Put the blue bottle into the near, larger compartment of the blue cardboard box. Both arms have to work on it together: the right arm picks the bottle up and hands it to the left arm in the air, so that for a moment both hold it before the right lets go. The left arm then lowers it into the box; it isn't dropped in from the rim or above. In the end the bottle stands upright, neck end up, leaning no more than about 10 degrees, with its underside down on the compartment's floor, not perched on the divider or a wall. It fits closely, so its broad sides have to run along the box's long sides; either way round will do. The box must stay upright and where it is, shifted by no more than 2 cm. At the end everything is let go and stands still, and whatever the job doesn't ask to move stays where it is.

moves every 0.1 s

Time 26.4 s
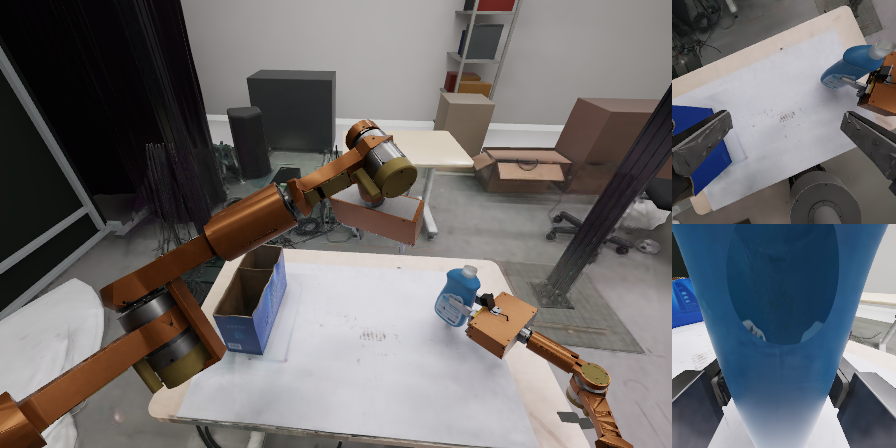C536 R578651376438514577578501562043e609648237 L523599368521591537588499452084e440571307 E500537

hold
hold
hold
R491501500e494500500
R467501499499499500490e479501499
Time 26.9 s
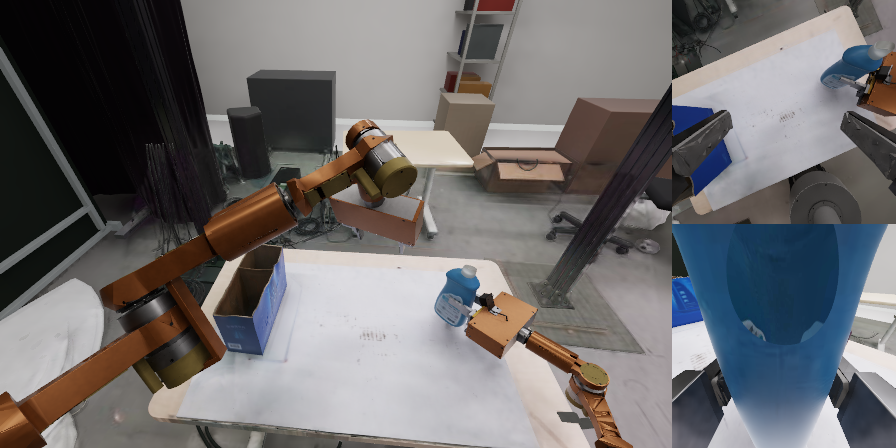C536 R575651376438515577578501562043e607648237 L523599368521591537588499452084e440571307 E500537

R439497496498499500490e461501497
R419490494498499500490e447499495
R410480493e440496494
R411470491e439492493
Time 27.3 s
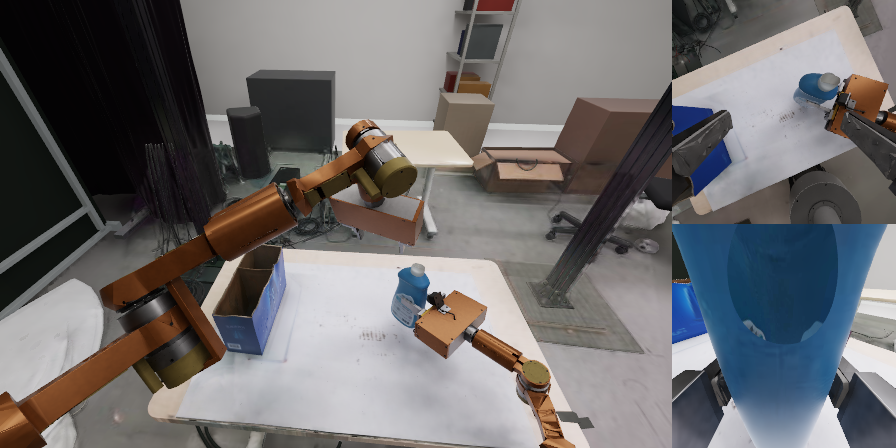C536 R541646373437517576577502563043e586647234 L523599368521591537588499452084e440571307 E500537

R422465490502500500490e445489492
R440466492503501500490e457490493
R464477494e473493495
R487491497e489497498
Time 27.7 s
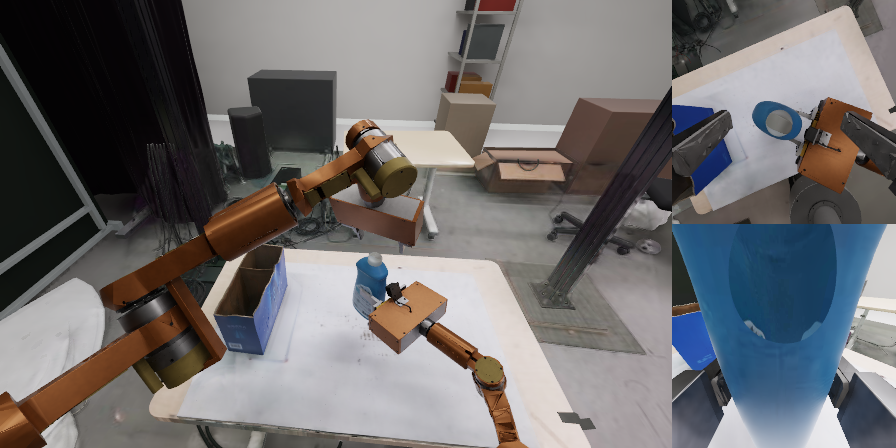C536 R518634369437515577577501563043e570644231 L523599368521591537588499452084e441571307 E500537

R498498500
hold
hold
hold
R502496500
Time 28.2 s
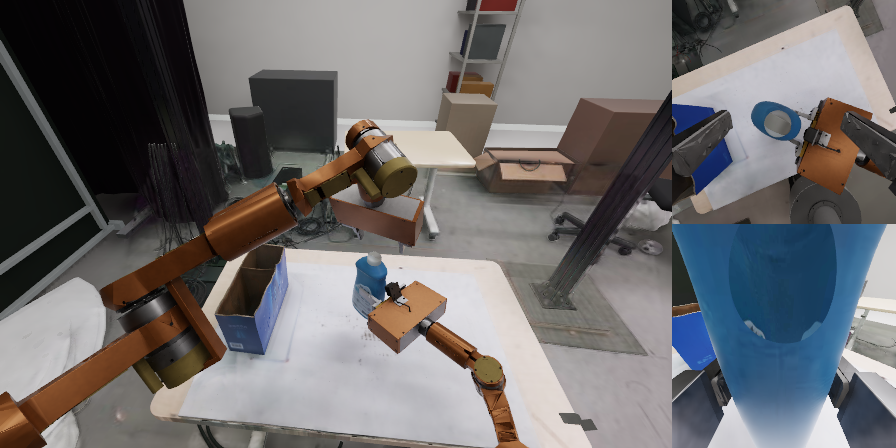C536 R518634369438515577578501563043e570644232 L523599368521591537588499452084e441571307 E500537

R504491500
R505488499e517505504
R505487499e521506505
R505488500
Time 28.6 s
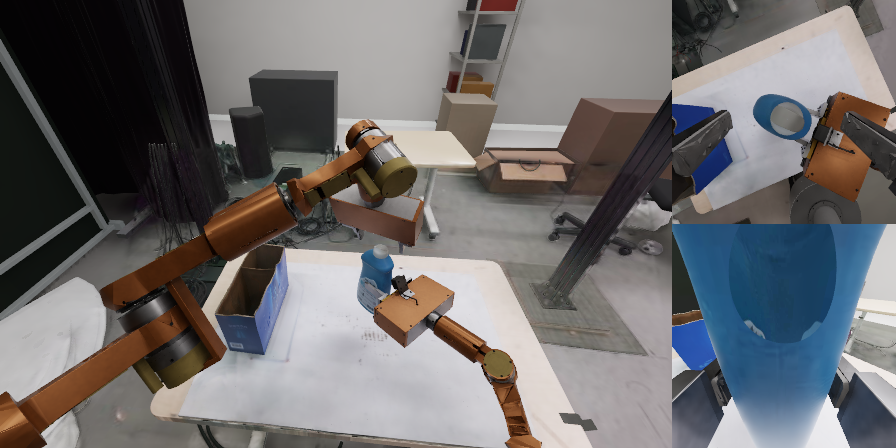C536 R522629370438515577578501563043e575645234 L523599368521591537588499452084e441571307 E500537

R503488500
R501489500
R500489500e512503506
R500491500e516504506
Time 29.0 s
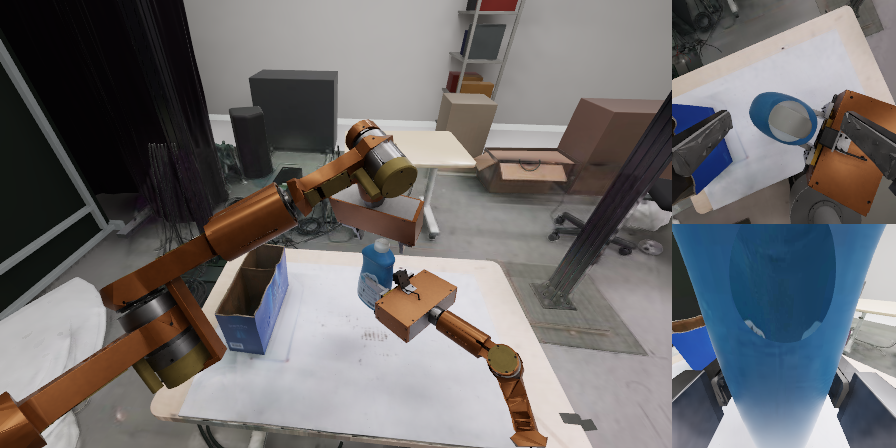C536 R521624369438515577578502563043e576645235 L523599368521591537588499452084e441571307 E500537

R501494501
R501496501
hold
hold
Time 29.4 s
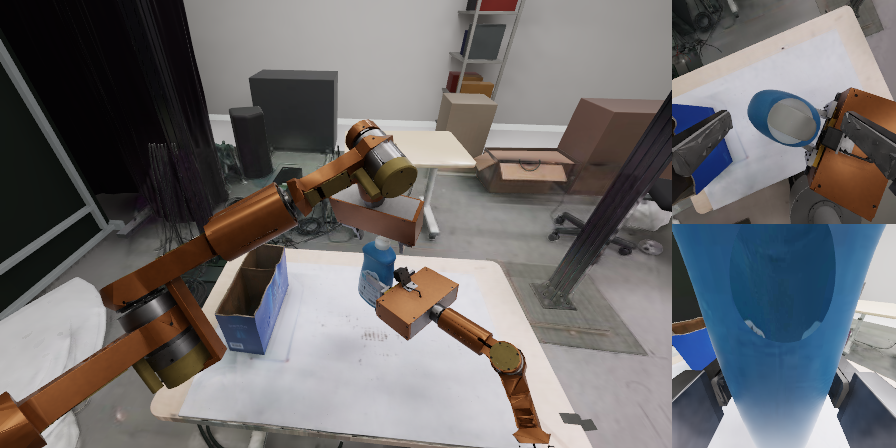C536 R522623369438515577578501563043e578645236 L523599368521591537588499452084e441571307 E500537

hold
hold
L500500499500500500460
L500500500500500500460
L500500500500500500460
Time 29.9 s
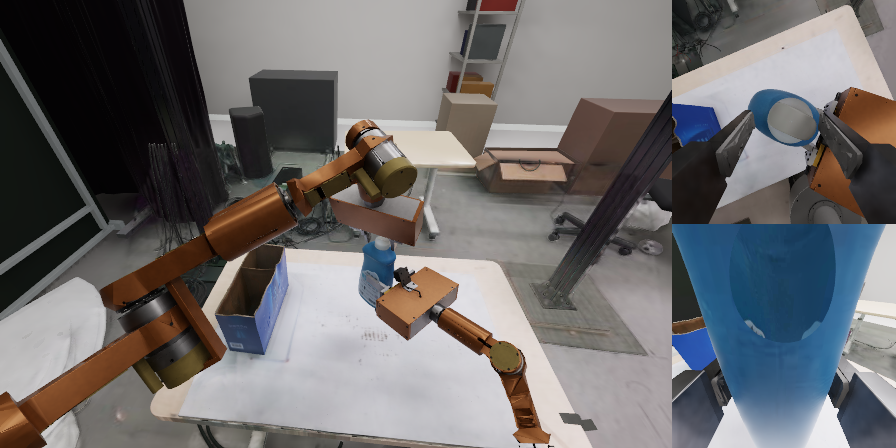C536 R522623369438515577578501563043e578645236 L523599368521591537588499452040e441571307 E500537

L500500500500500500460
L500500500500500500469
L500500500500500500471
L500500500500500500471
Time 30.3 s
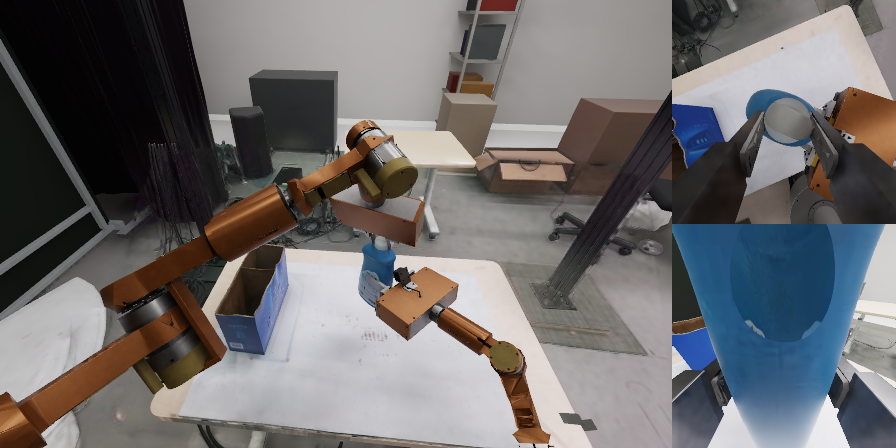C536 R522623369438515577578501563043e578645236 L523599368521591537588499452030e441571307 E500537

L500500500500500500471
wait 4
R499500500500500500530
R499501500500500500530
R500500500500500500521
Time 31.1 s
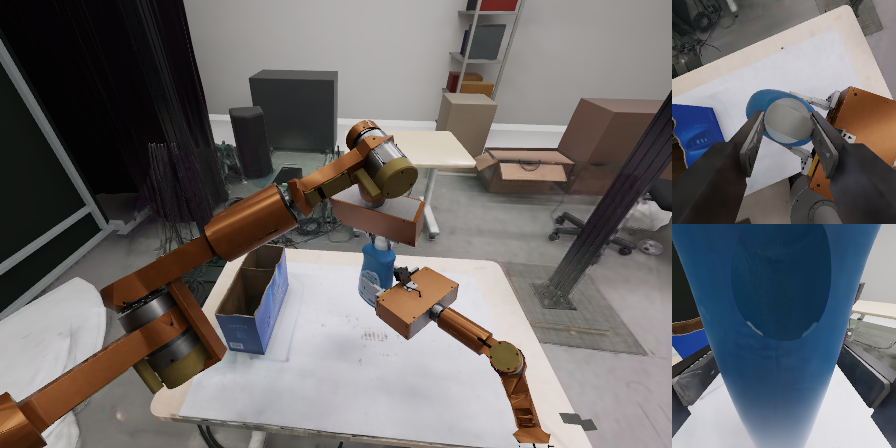C536 R522622370438515577578501563072e578645236 L523599368521591537588499452030e441571307 E500537

hold
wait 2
R503497496 L498495502
R506493493 L496490505
R504493495 L497491504
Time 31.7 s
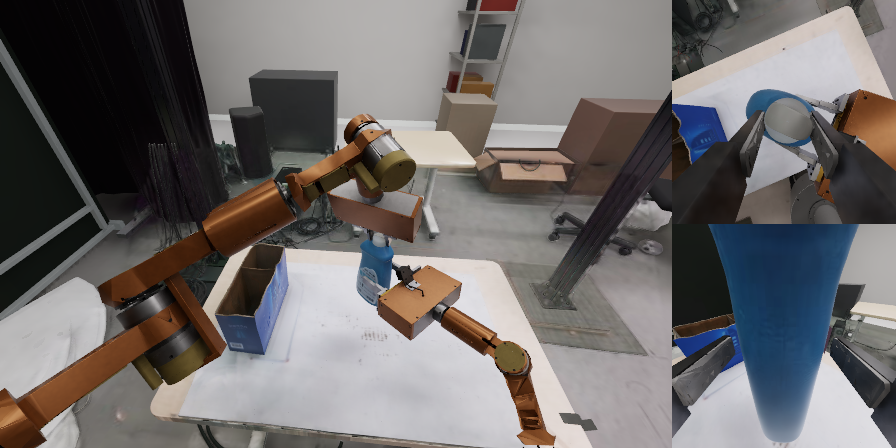C536 R522620368438514577578501563072e578646236 L522598369521591537588500452030e440569307 E500537

R504495494e511503499 L497491504
R506493492e514504498 L496489506e492487507
R506495495 L497491504e492488507
R505494494 L496491505
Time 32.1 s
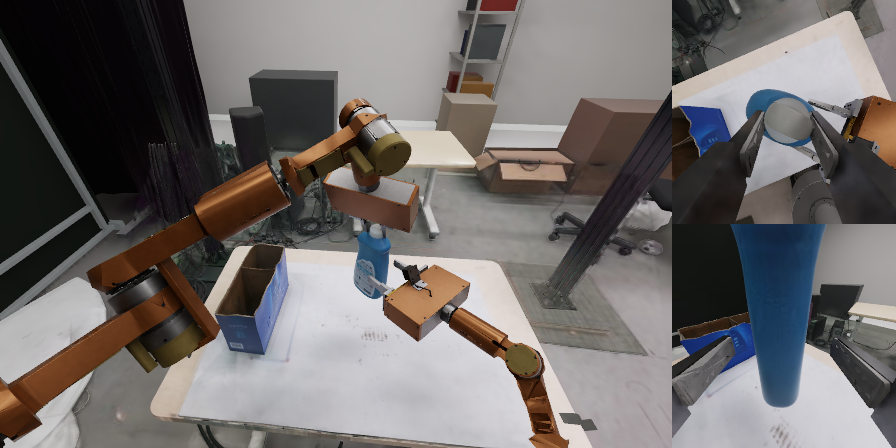C536 R525617365438514577578501563072e581647235 L520594371520591537588500452030e438565309 E500537

R506492492 L496489506
R504495495 L497491504
R504495495e509502498 L497491504
R506492492e511502498 L496490505e493488505
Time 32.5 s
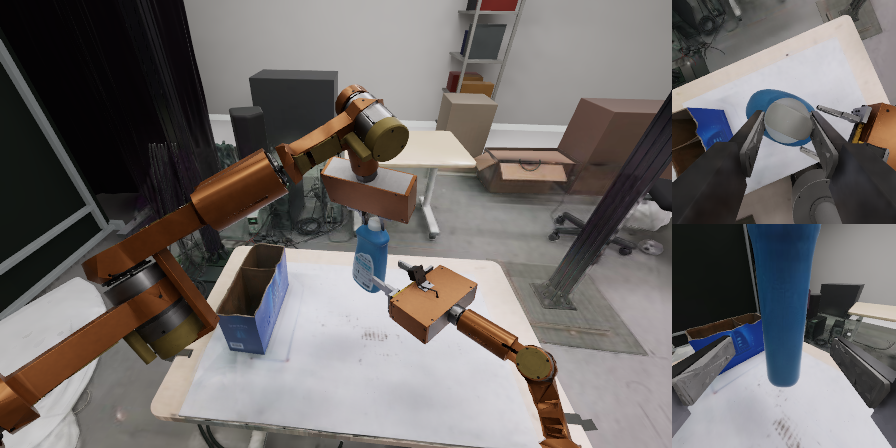C536 R527614363438514577578501563072e583647234 L519590373521591536588500452030e438562310 E500537

R505494494 L497492504e493489505
R502498498 L498496502
hold
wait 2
L497500502500501500490e496501502
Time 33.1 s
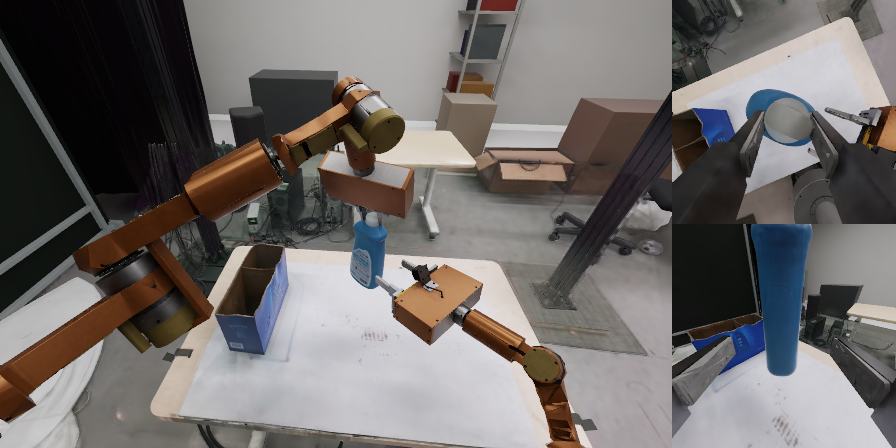C536 R528613362438514577578501563072e584647234 L518588374521591536588500452030e435559311 E500537

L488500505500504500490e486501506
L475500509499508500490e473501511
L463500512498512501490e462501514
L453500513498514501490e452500515
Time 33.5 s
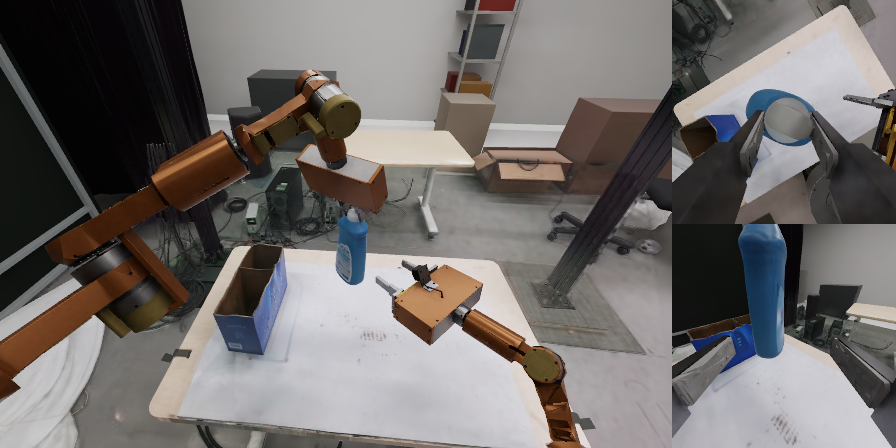C536 R528613362438514577578501563072e584647234 L506588378525592532579499439030e423559316 E500537

L444500511498516501490e443501514
L438500508499519501490e436501512
L434500504499520500490e431501508
L432500498500520499490e429501503
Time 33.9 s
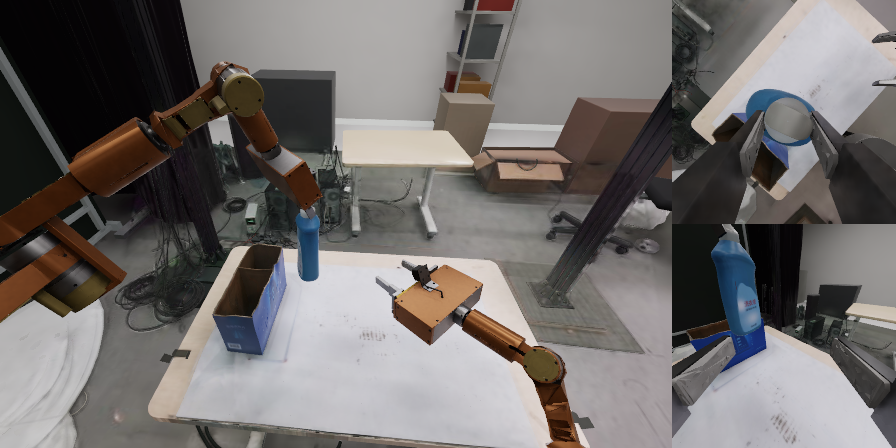C536 R528613362438514577578501563072e584647234 L480588379533592522557499418030e396559320 E500537

L433500493500519499490e429500497
L436500489500518499490e434499493
L442500485501518499490e439499489
L449501483501516499490e447499487
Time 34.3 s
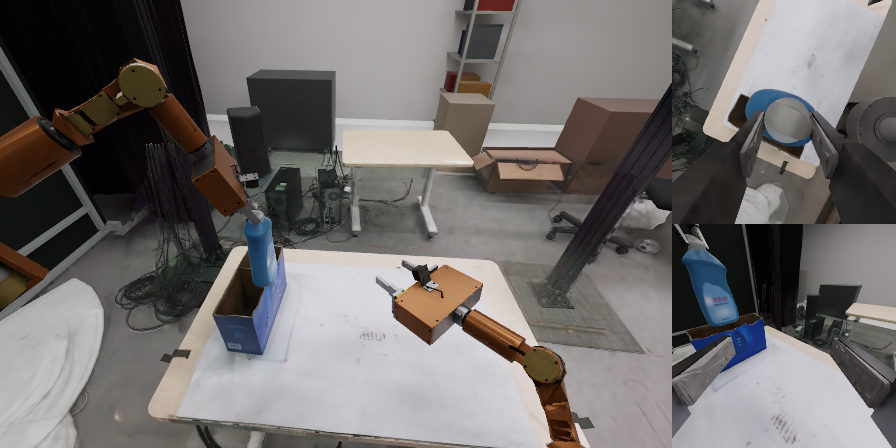C536 R528613362438514577578501563072e584647234 L454588373539591512531500405030e369559317 E500537

L458500484501512498490e457500487
L470500487500509498490e468500489
L482501492500505500490e482499493
L493500498e493499497
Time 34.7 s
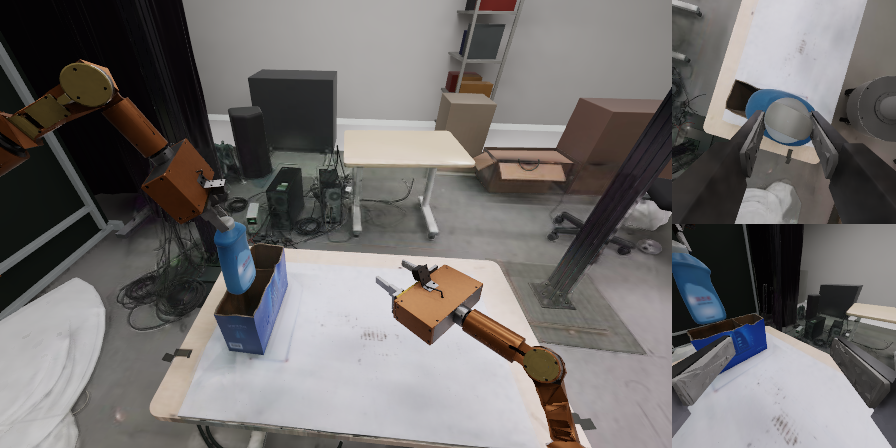C536 R528613362438514577578501563072e584647234 L443588369541591508520500402030e357559313 E500537

hold
hold
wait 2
L501505500
L502512500
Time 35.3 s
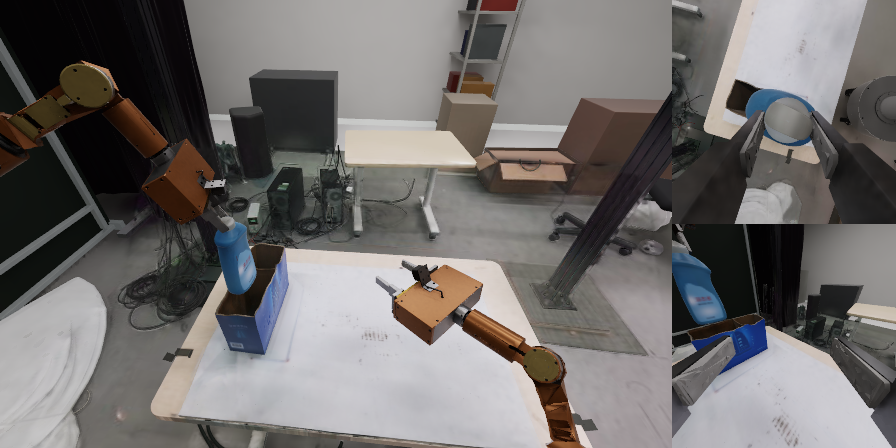C536 R528613362438514577578501563072e584647234 L443589369541591508520500402030e357559312 E500537

L501509500
L500509500
L500512501
L500513501
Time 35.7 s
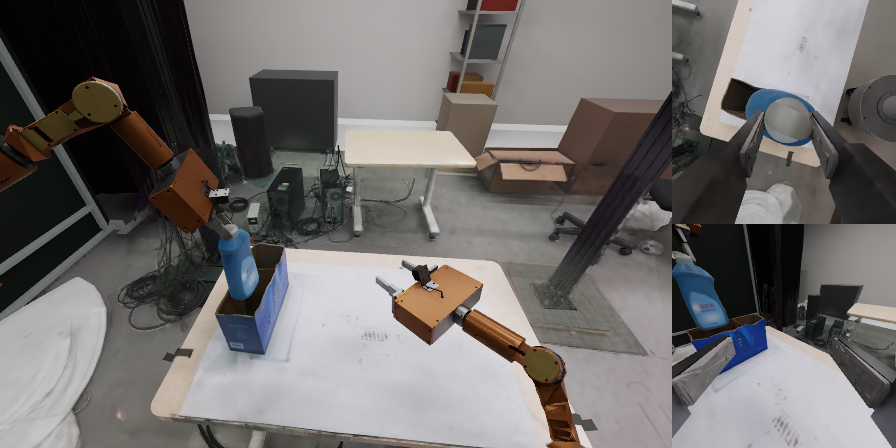C536 R528613362438514577578501563072e584647234 L444594369541591508519500402030e356562312 E500537

L500510500
L500510500
L500513500
L500515500
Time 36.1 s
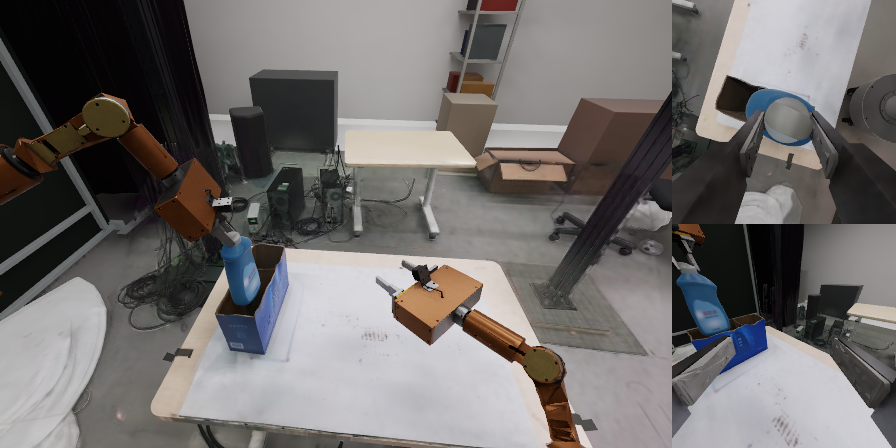C536 R528613362438514577578501563072e584647234 L444599369542591508519500402030e356565311 E500537

L500514500
L500513500
L500514500
L500514500
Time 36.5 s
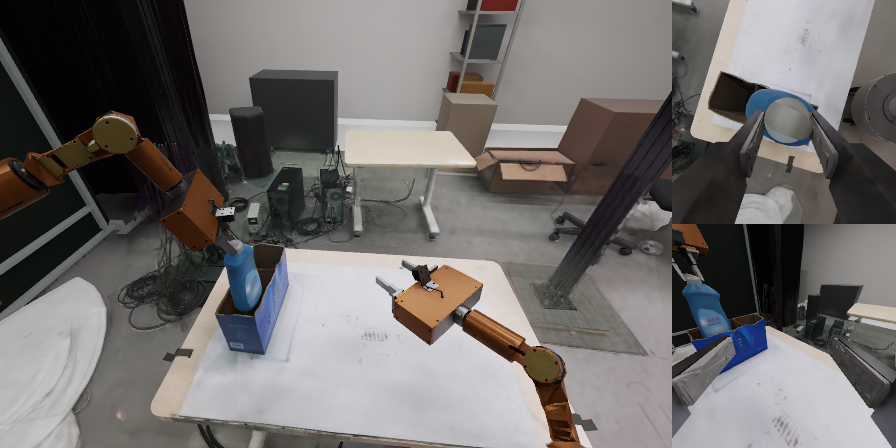C536 R528613362438514577578501563072e584647234 L444605369542591508519500402030e355568310 E500537

L500514499
L500514499
L499514500
L500514500
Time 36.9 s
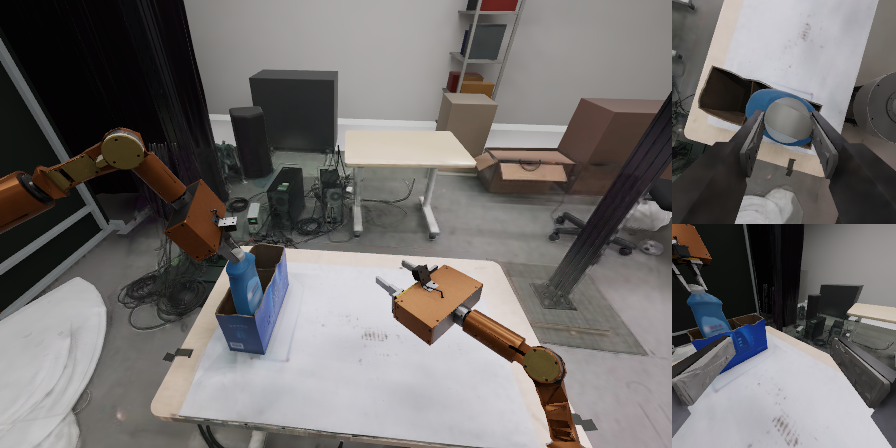C536 R528613362438514577578501563072e584647234 L444611369542591508519500402030e354570309 E500537

L500514500
L500514500
L500514500
L500514500
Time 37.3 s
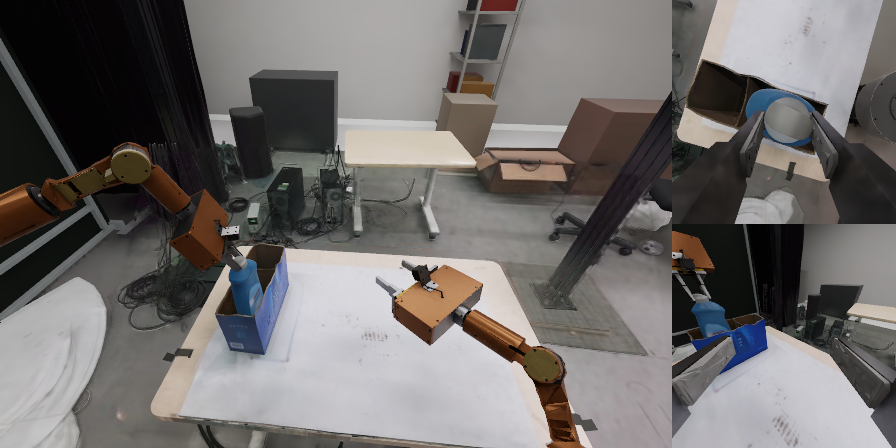C536 R528613362438514577578501563072e584647234 L444617369542591508519500402030e354573308 E500537

L500514500
L500514500
L500514500
L500514499
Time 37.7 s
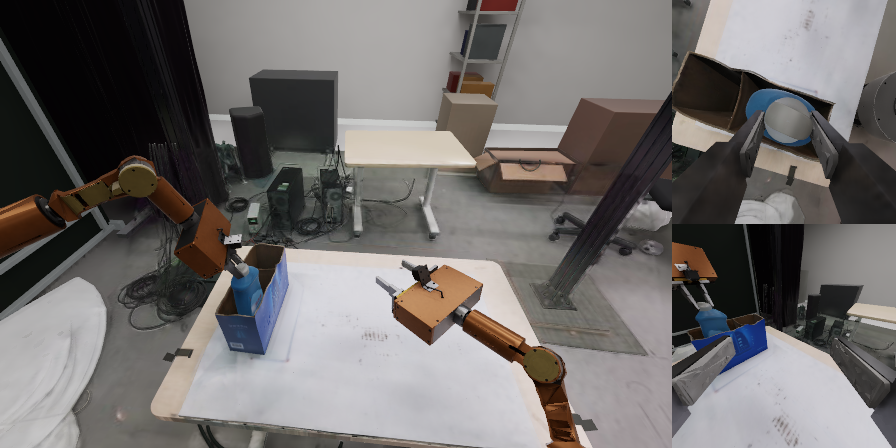C536 R528613362438514577578501563072e584647234 L444622369542591508519500402030e354576308 E500537

L500514499
L500514500
L500514500
L499514500
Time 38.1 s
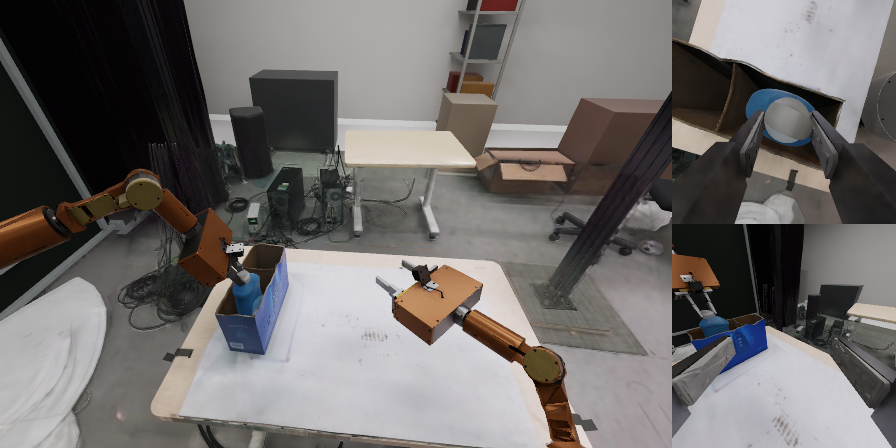C536 R528613362438514577578501563072e584647234 L444628369542591508519500402030e354579306 E500537

L500513500
L500511500
L500510500
L500508500
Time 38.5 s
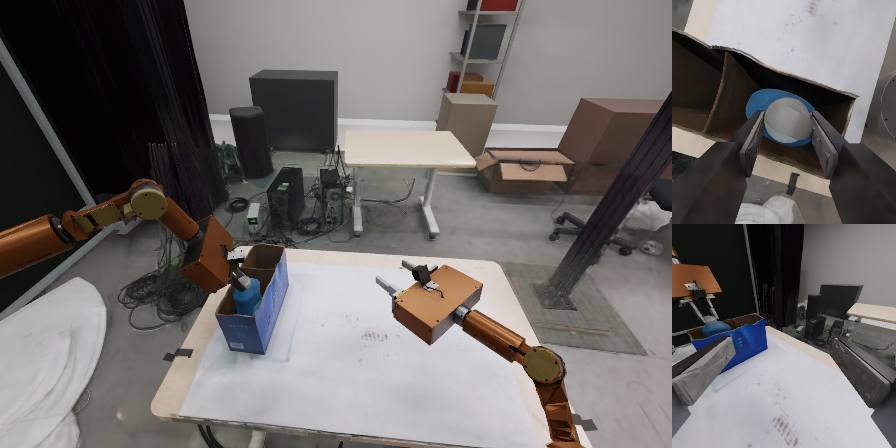C536 R528613362438514577578501563072e584647234 L444633369541591508520500402030e353580306 E500537

L500505500
L500503500
L500502500
L500501500500500500525
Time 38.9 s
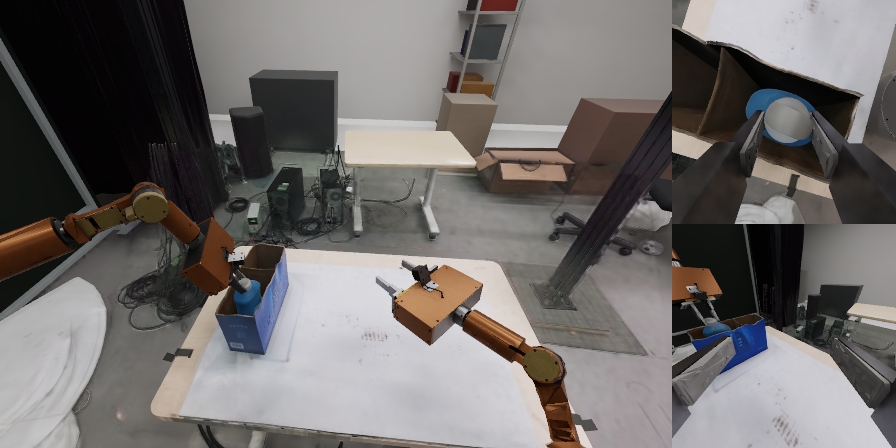C536 R528613362438514577578501563072e584647234 L444634369541591508520500402034e353581305 E500537

L500500500500500500525
L500500500500500500515
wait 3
L500495500
L500490500
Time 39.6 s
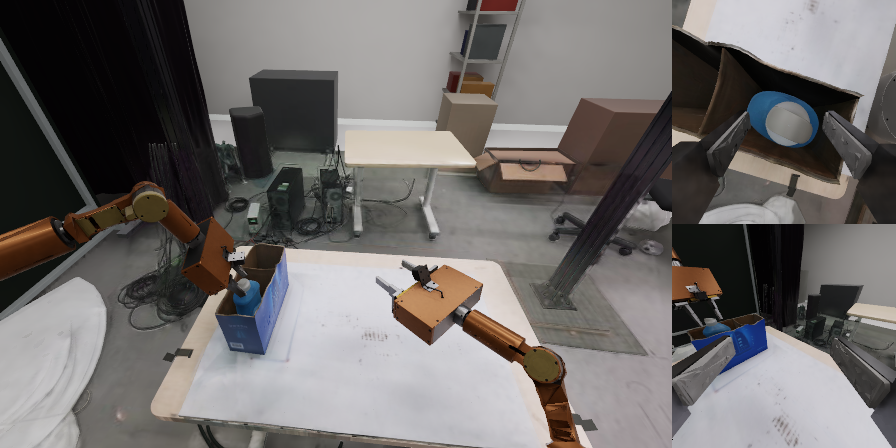C536 R528613362438514577578501563072e584647234 L444633369541591508520500402055e353581306 E500537

L500488500
L499486500
L499486500
L500488500
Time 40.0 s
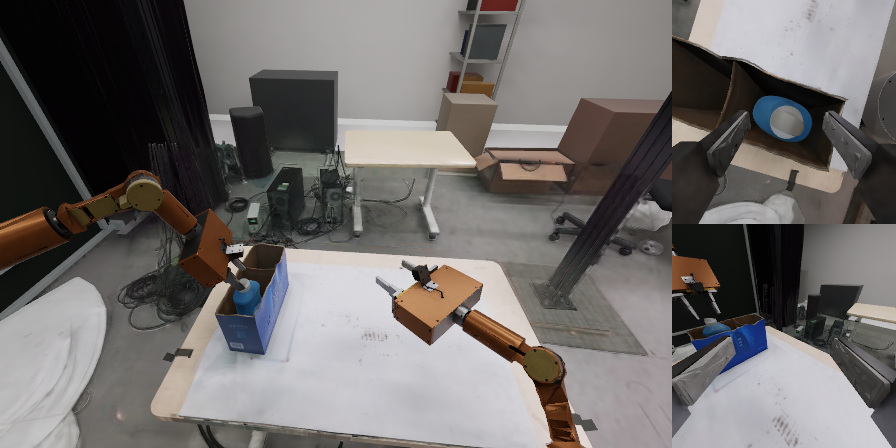C536 R528613362438514577578501563072e584647234 L444628369541591508519500402055e353578307 E500537

L499488500
L497486500
L497486500
L498487499
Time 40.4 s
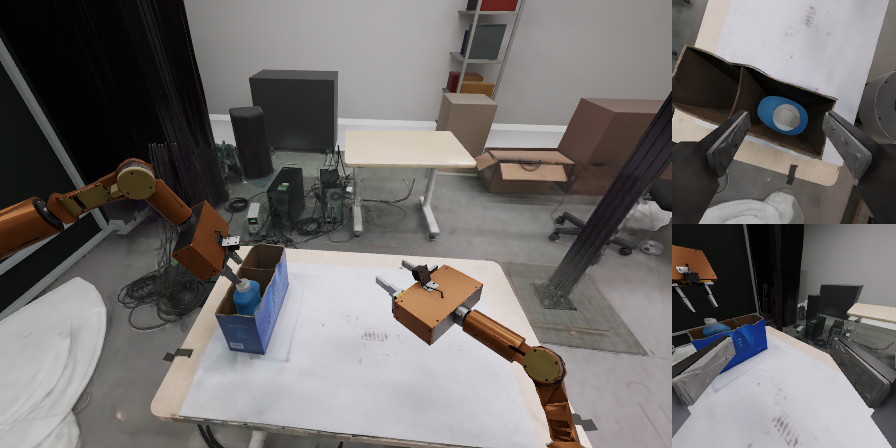C536 R528613362438514577578501563072e584647234 L443622369541591508519500402055e353576307 E500537

L498487499
L497486500
L497486500
L497487500
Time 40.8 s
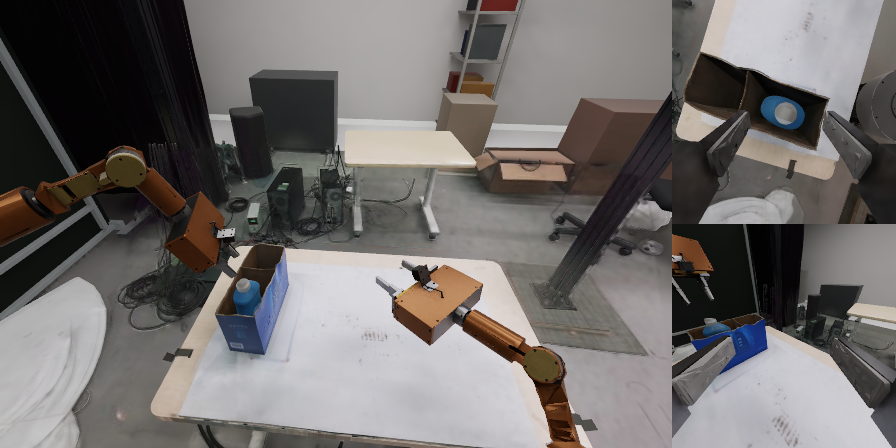C536 R528613362438514577578501563072e584647234 L442616369541591508519500402055e352573308 E500537

L499493500
L500498500
hold
hold
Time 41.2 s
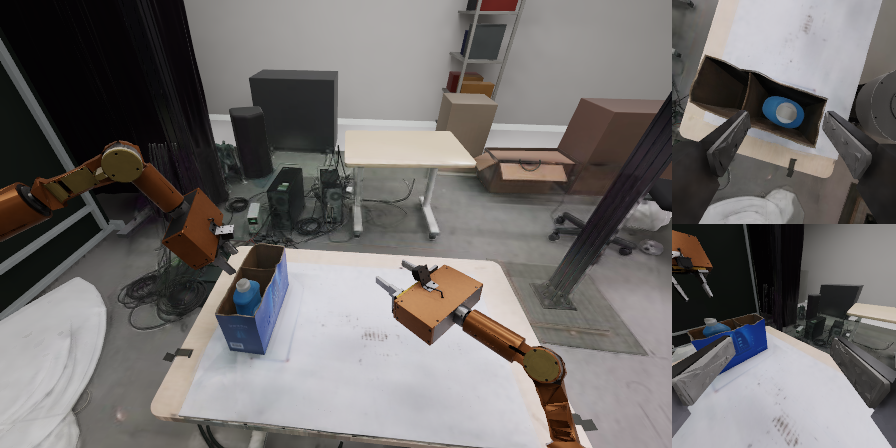C536 R528613362438514577578501563072e584647234 L441615369542591508519500402055e352573308 E500537

hold
hold
hold
hold
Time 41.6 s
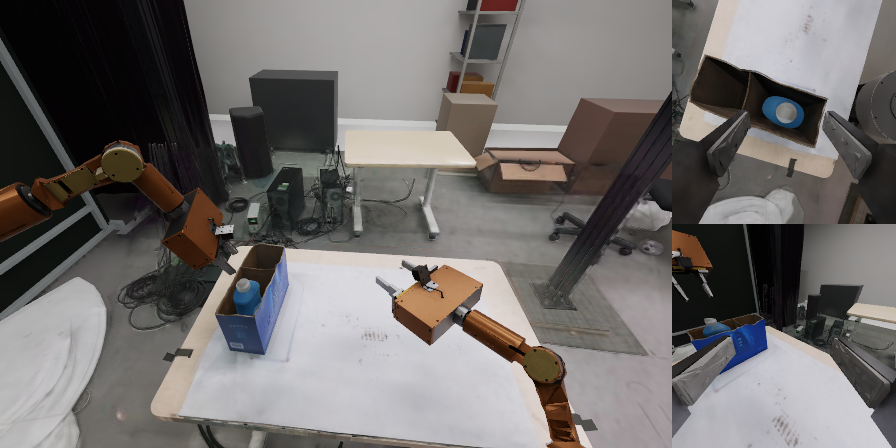C536 R528613362438514577578501563072e584647234 L441615369541591508519500402055e352573308 E500537

hold
hold
hold
hold
